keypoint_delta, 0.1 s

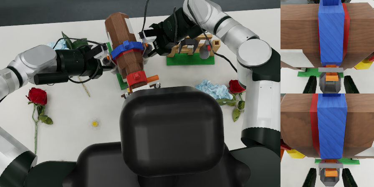R 34 966 387, -65 73 -22, -32 0 95, 43. L -125 965 333, 73 63 26, 33 0 -94, 44. Camera 1192, 0 98 22, 100 0 0

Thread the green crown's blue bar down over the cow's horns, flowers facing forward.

R511488504502501497499500506 L490490496498500504501500496
